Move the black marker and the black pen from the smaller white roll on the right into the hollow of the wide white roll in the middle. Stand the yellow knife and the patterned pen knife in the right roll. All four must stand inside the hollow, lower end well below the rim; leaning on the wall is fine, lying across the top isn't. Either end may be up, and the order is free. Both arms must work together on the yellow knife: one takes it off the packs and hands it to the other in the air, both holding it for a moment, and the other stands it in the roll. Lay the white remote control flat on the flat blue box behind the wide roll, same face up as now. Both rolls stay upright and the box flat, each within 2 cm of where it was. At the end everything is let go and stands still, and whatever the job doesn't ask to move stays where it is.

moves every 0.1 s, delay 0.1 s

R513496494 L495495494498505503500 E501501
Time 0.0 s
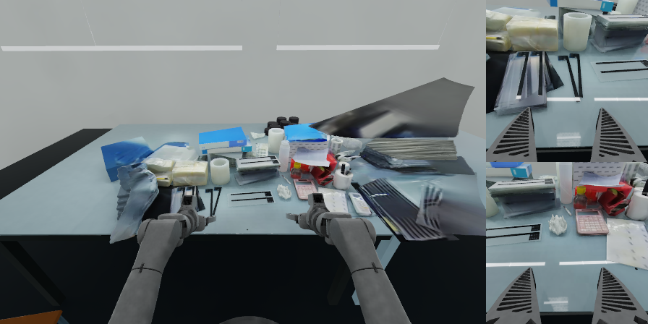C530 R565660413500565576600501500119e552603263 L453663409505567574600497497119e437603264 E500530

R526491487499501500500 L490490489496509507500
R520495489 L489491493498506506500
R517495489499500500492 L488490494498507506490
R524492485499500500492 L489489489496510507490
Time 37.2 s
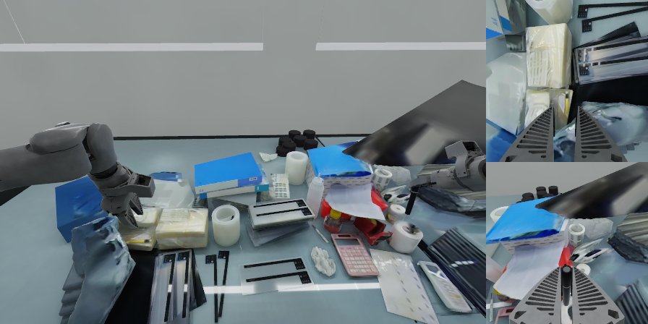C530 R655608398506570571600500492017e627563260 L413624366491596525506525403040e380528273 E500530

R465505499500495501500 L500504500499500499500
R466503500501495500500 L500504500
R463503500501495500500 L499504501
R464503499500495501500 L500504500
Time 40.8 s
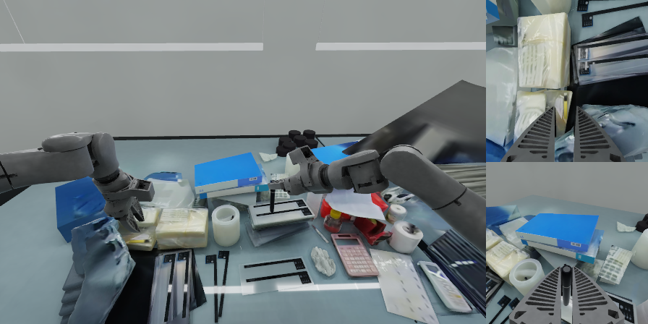C530 R524609401453560565582502558017e606582281 L410634370495598519507519402035e382527279 E500530

R466495505502495501500 L500503501
R465495505502495501500e488499515 L500504500
R465494505503495500500e488498515 L499504500499500499500
R467492507503495501500 L499505500
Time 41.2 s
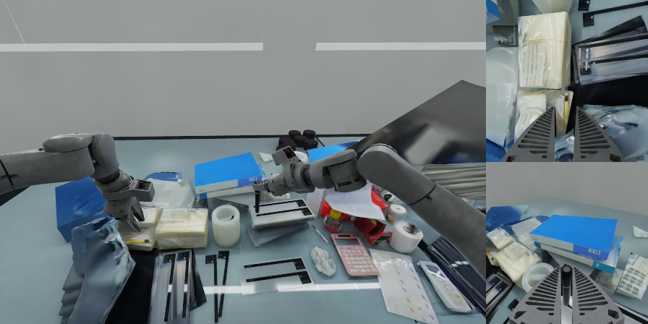C530 R509609400448559561577502564017e601582286 L410634370495598519507519402035e382528279 E500530

R465493507503495501500 L500504500
R465494506503496501500 L501504500499501500500
R464494505502495501500 L500505500e501496505
R464494505502495501500 L499504500e501496505
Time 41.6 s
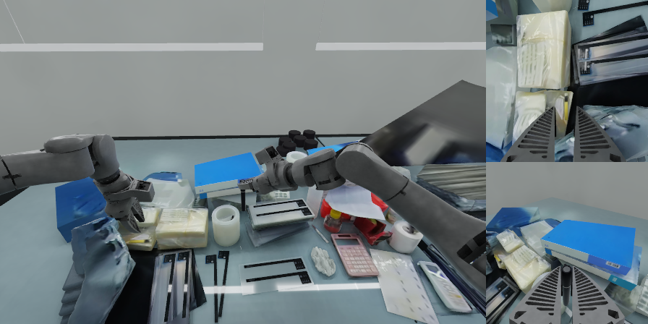C530 R495609401443558559572501569017e595583291 L409637370496598517506517402035e382528280 E500530

R464493506503495501500 L499495508501500499500
R463494505502495501500 L499499505
R467502505502495501500 L500501502
R469508505503496501500 L500502501
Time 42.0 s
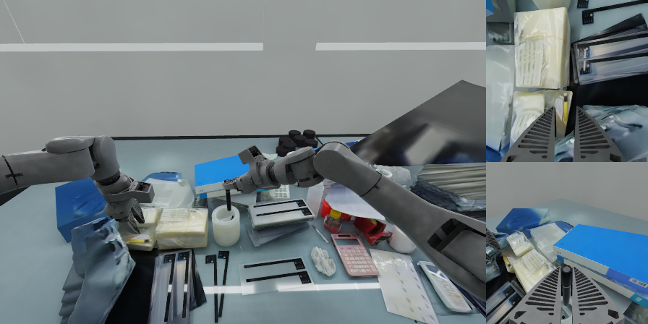C530 R481609401438557555567500575017e588582296 L409637371496598517506517402035e383527281 E500530

R481519504502498501500 L500503501
R490526503 L500503501499500500500
R497534501 L500504500
R499536499 L500504501
